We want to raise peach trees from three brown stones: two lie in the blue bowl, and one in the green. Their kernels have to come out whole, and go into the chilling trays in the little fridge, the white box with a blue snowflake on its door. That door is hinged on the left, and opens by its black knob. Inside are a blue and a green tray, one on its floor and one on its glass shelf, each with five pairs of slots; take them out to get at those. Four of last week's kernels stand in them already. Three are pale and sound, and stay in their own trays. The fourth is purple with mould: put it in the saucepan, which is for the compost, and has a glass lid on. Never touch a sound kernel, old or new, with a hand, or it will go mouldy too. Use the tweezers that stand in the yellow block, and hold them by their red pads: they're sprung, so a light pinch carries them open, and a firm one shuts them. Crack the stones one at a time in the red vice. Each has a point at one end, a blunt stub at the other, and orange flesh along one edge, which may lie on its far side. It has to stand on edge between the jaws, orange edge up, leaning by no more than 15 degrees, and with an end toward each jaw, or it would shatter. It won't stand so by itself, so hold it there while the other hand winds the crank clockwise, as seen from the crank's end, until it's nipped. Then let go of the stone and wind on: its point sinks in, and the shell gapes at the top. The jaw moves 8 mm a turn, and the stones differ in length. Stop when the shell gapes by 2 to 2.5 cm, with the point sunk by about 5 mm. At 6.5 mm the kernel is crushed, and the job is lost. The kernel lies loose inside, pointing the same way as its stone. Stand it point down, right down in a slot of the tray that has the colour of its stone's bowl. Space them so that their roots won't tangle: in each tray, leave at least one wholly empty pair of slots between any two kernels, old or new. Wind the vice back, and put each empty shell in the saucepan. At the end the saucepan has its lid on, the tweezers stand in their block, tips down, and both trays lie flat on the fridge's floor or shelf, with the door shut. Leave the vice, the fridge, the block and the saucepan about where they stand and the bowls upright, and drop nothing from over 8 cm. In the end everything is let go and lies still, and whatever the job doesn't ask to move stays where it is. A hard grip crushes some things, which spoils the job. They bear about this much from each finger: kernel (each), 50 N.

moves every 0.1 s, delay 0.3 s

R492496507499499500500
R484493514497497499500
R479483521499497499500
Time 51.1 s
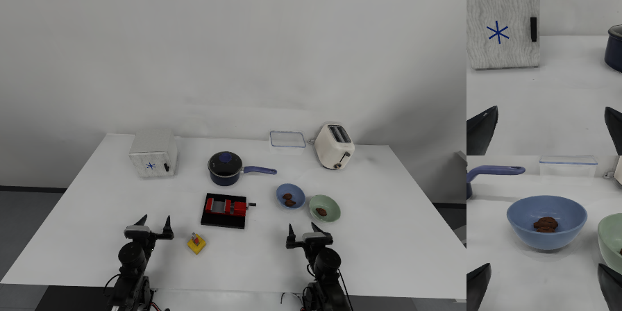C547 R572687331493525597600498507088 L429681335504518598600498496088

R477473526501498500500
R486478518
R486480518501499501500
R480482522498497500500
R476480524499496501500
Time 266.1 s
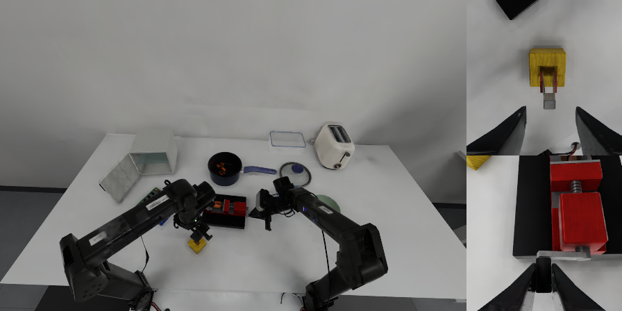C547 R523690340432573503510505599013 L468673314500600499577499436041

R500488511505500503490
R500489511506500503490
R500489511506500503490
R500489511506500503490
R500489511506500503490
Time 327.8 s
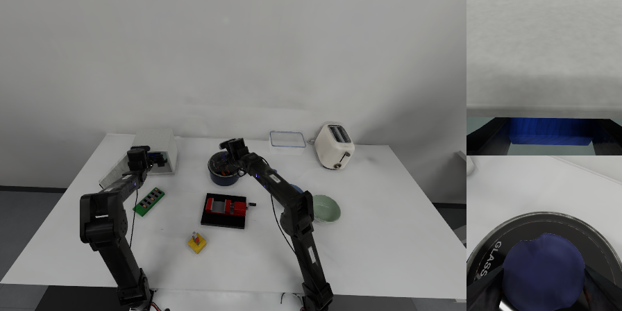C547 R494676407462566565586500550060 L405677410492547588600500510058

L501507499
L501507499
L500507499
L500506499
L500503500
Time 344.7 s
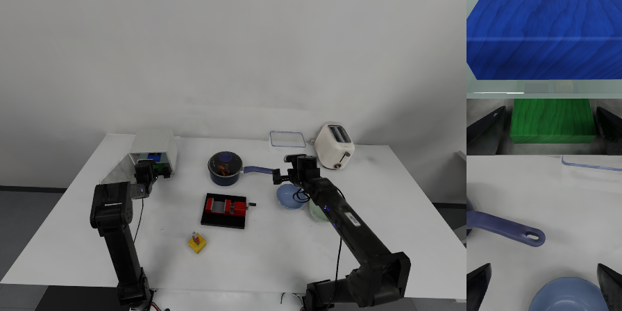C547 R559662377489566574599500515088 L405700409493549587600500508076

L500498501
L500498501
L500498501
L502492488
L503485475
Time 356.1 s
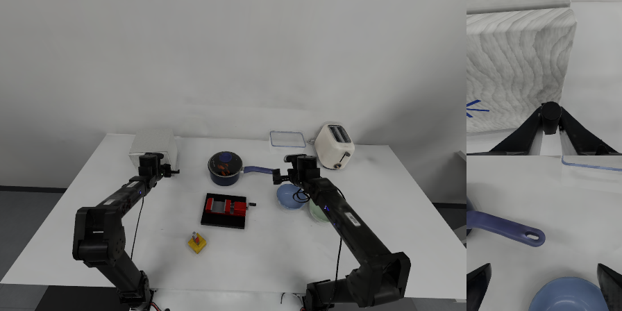C547 R559662377489566574599500515088 L424680396504560580600500496013

L498499503
L498499502
L498499502
L499499502
L499499502
L499499502
L499499502
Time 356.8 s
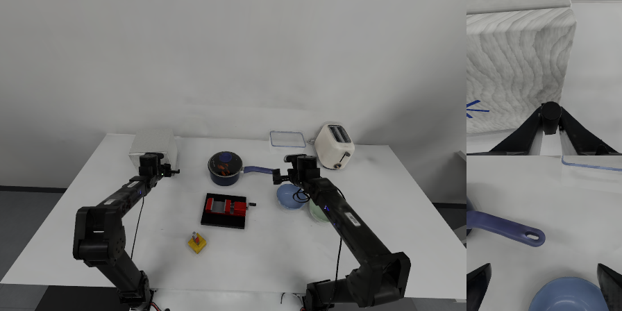C547 R559662377489566574599500515088 L424680396503560580600500496013

L499499502
L499499502
L498499502502499501524
L498499502502499501524
L499499501501499501517
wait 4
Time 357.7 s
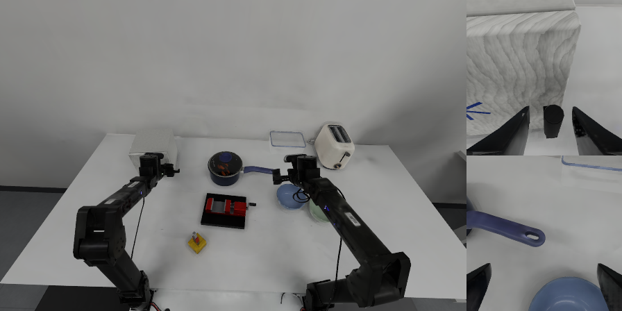C547 R559662377489566574599500515088 L424680396502558581600500498036

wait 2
L500487485
L500475471
L500467465
L501470463
L500485476
L500498491
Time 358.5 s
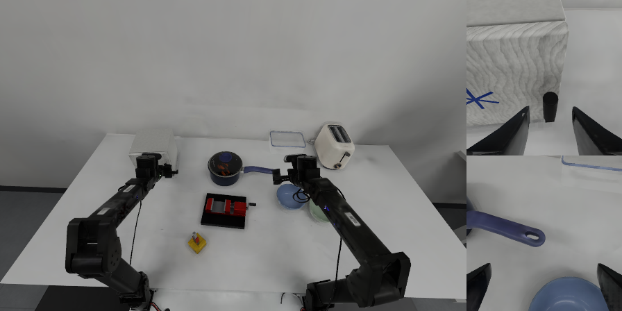C547 R559662377489566574599500515088 L424669386502557582600500498036

L500505498
L500503499
hold
hold
hold
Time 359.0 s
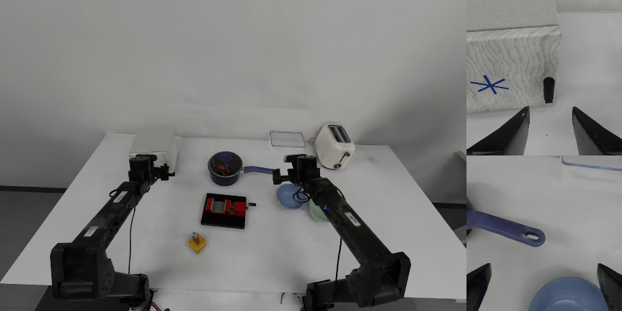C547 R559662377489566574599500515088 L424667382501558582600500498036

hold
hold
hold
hold
hold
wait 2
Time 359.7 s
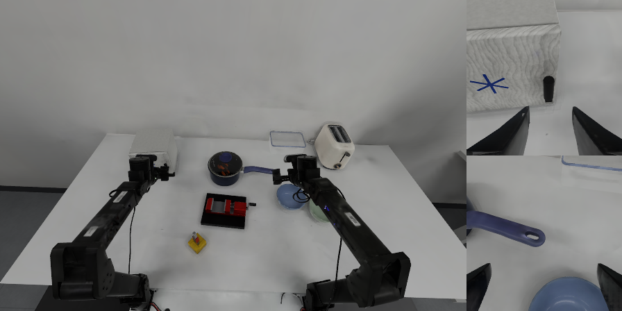C547 R559662377489566574599500515088 L424667382502558581600500498036

hold
hold
hold
hold
hold
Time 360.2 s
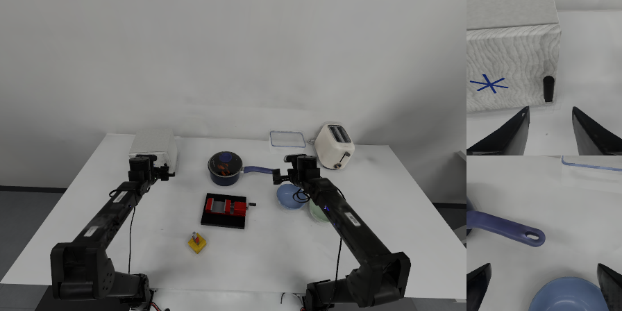C547 R559662377489566574599500515088 L424667382502558581600500498036

done
